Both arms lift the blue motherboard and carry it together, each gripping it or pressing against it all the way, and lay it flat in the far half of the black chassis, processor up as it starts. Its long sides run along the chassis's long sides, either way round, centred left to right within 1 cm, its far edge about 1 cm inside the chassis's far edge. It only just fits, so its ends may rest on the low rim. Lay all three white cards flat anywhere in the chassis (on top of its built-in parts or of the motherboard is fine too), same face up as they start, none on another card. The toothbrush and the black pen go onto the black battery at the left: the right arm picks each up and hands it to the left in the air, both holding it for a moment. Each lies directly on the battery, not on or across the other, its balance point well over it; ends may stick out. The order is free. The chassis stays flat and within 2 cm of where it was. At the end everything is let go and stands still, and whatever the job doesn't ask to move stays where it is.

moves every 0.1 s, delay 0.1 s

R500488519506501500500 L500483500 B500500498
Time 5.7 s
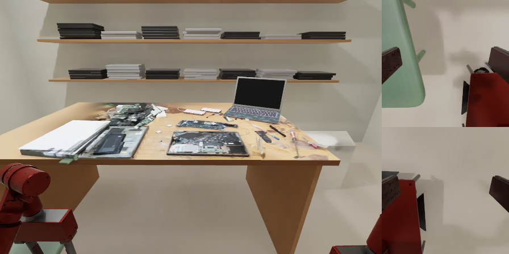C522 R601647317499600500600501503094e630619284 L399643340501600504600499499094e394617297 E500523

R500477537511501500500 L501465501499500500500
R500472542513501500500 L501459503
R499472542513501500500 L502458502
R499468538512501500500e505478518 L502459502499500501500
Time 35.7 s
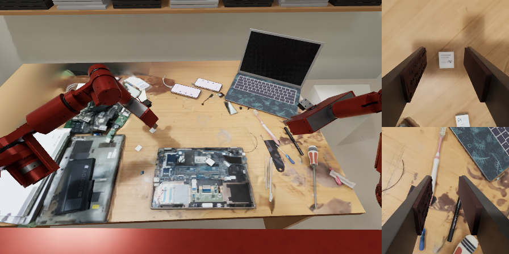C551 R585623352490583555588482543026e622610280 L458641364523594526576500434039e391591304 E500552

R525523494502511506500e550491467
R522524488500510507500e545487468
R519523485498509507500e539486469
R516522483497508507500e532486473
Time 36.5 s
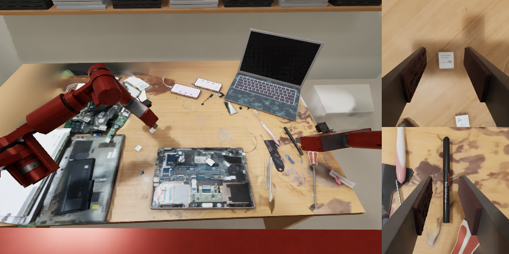C551 R600639343490581557598500518026e652602257 L458641364523594526575500434039e391591304 E500552

hold
hold
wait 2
R500505502 L500505500
R500511504 L500511499500499501500
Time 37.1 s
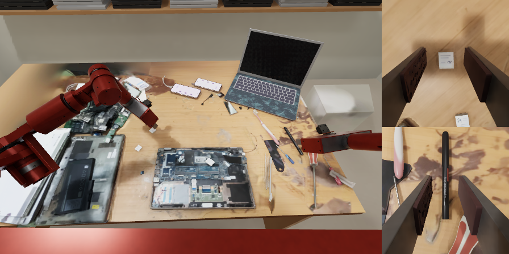C551 R600640343490582557598500518026e653602256 L458641364523594526575500434039e392591304 E500552

R500513504500499501500 L500513499499498501500
R500513504 L499513499e507514493
R501513504499499500500 L500513499500498500500e508516491
R500510503 L500511499
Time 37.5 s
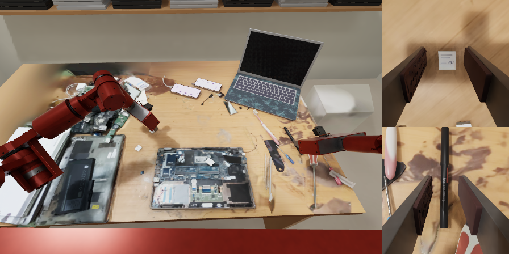C551 R600645345488582557598501519026e653603254 L457646364521594526577501436039e393595302 E500552

R500507501 L500508499
R500507500 L500507500
R500504500500500500474 L500504500500500500461
R500501500500500500474 L500501500500500500461e503503498
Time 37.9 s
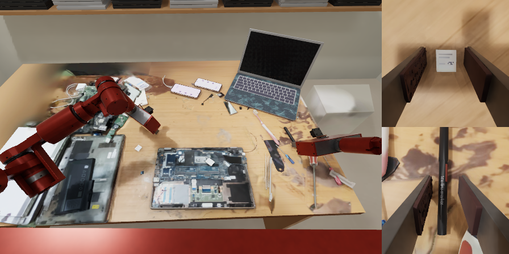C551 R600649345488582556598501520018e652604254 L458649364521594527578500437031e394597301 E500552

R500500500500500500490 L500500500500500500478
R500500500500500500491 L500500500500500500483
R500500500500500500491 L500500500500500500483
R500500500500500500491 L500500500500500500483
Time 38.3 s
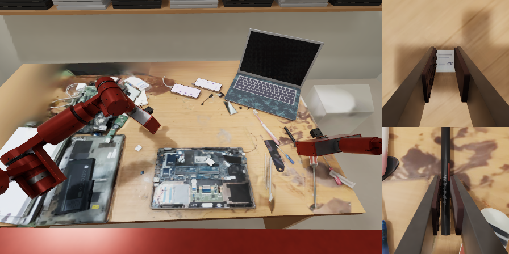C551 R600649345488582556598501520009e652603254 L458650364521594527578500437018e394597301 E500552

R500477500 L500477500
R500454500 L500454500
R499469501 L501469501
R500492501 L501492501
hold
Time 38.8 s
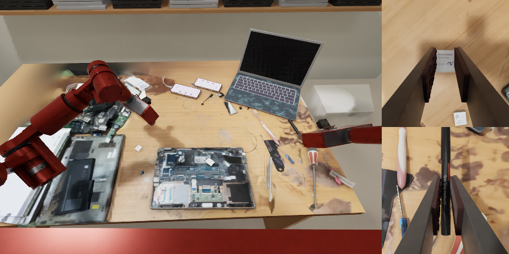C551 R600637346488581557598500520009e653601259 L457638364521594527578501437018e395593303 E500552

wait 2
L508501490500505500490e501502499
L527504465500517501490e505508496
L543507438500528501490e509515492
L547507423499533500490e510518490
